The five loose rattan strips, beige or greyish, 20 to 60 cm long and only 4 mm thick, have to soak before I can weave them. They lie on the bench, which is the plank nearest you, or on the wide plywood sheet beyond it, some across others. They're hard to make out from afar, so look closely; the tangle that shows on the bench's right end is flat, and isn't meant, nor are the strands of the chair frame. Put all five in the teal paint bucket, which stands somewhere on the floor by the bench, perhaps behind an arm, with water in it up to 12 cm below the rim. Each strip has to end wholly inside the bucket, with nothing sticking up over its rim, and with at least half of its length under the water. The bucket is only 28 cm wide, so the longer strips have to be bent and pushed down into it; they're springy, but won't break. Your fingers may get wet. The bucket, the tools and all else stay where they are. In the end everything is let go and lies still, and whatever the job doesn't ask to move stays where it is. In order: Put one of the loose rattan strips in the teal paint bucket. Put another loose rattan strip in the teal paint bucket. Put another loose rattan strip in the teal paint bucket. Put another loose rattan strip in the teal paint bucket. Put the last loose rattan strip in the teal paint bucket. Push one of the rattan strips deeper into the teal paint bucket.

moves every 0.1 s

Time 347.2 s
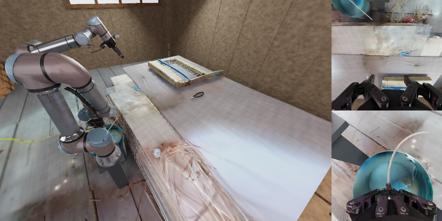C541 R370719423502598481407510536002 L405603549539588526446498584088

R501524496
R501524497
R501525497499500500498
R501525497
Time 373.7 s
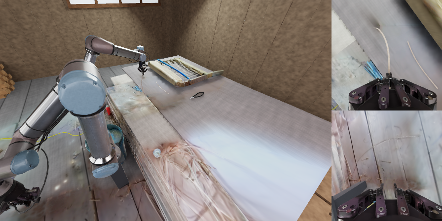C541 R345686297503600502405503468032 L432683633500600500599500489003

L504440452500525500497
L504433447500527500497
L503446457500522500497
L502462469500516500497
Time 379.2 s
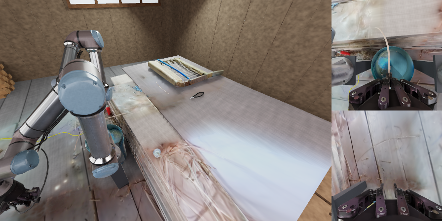C541 R345686297503600502405503468032 L372679425497598517552516416003

L491503501
L496501501
hold
hold
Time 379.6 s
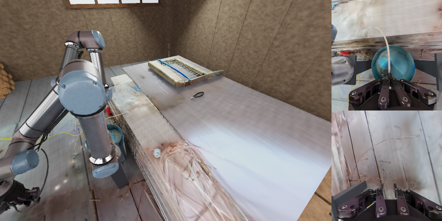C541 R345686297503600502405503468032 L370680426498598517552516416003

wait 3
L500506501
L500512502
L500518502
L500522503501499500497
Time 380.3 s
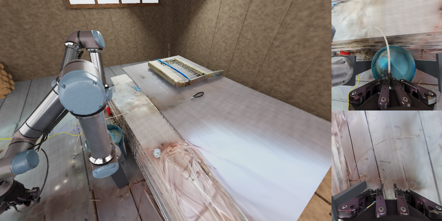C541 R345686297503600502405503468032 L370682426498598518552516416003

L499523503
L499524504
L499524504
L499519503
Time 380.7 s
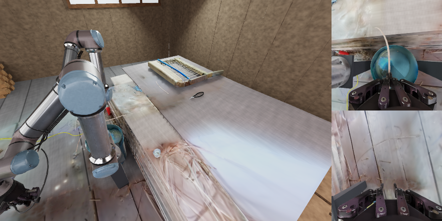C541 R345686297503600502405503468032 L370688427498598518552517416003

L500520503501499500497
L500520502
L500522502
L500524502
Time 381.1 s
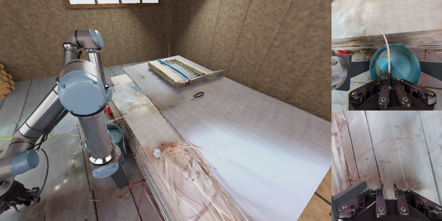C541 R345686297503600502405503468032 L370693428498598519553517417003

L500524502500498500497
L500525502
L500525502
L500522502
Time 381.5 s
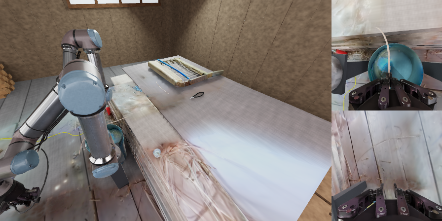C541 R345686297503600502405503468032 L370698428498598519554517417003

L500522502501499500497
L500522502
L500523502
L500524502501498500497
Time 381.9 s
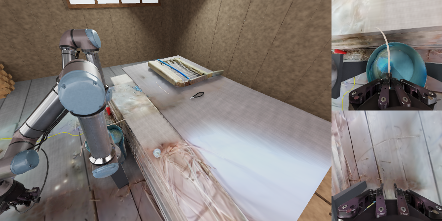C541 R345686297503600502405503468032 L370704429498598520554518418003

L500525502
L499525502
L499525502
L500522502
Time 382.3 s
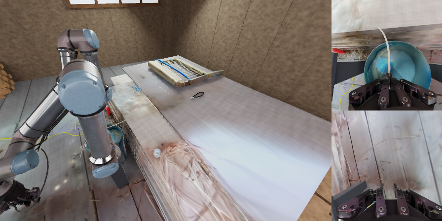C541 R345686297503600502405503468032 L370710429498598520555518419003

L500522502501499500497
L500523502
L500524502
L500524502501499500497
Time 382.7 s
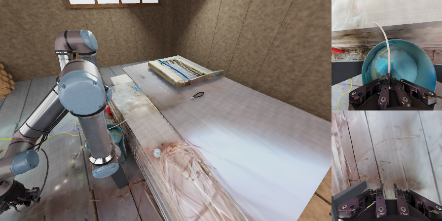C541 R345686297503600502405503468032 L370715430498598521556519419003

L499525502
L499525502501498500497
L499525502
L500522502
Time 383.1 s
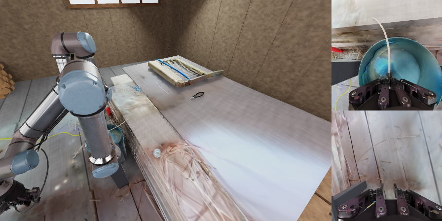C541 R345686297503600502405503468032 L369721430498598522557519420003

L500522502
L500522502
L500523502
L500524502501499500497
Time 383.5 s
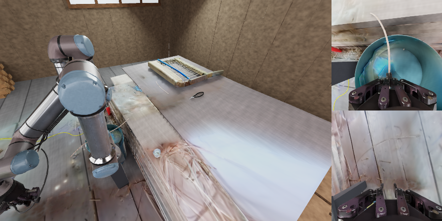C541 R345686297503600502405503468032 L369726431498598522557519420003

L499525502
L499525502501498500497
L499525502
L500523502
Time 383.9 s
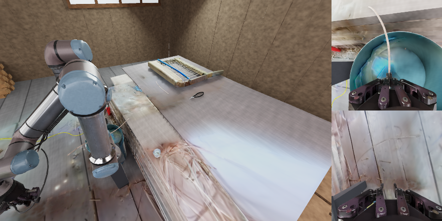C541 R345686297503600502405503468032 L369732431498597523558520421003

L500523502
L500523502
L500524502500499500497
L500524502
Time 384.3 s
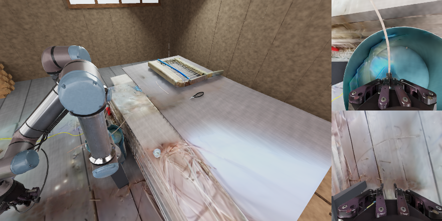C541 R345686297503600502405503468032 L369737431498597523558520421003

L499525502501498500497
L499525502
L499525502
L500522501
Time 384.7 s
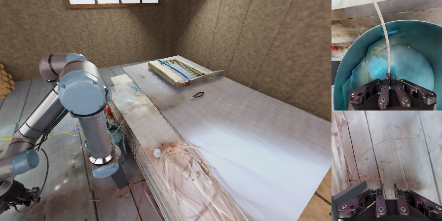C541 R345686297503600502405503468032 L369743432497597524559521422003

L500522501
L500523501501499500497
L500524501
L500525501
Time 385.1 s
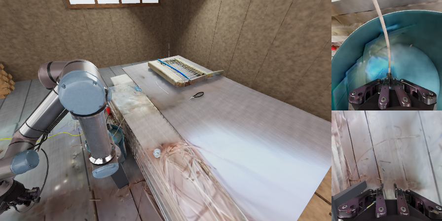C541 R345686297503600502405503468032 L369749433497597524560521422003

L500525502500498500497
L500525502
L500525502
L500522501500498500497
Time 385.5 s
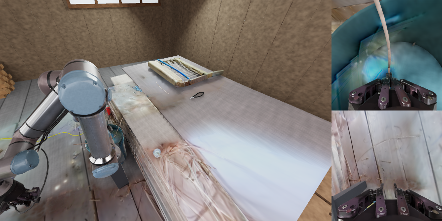C541 R345686297503600502405503468032 L369754433497597524560521423003

L500523501
L499523501
L499524502501499500497
L499525502
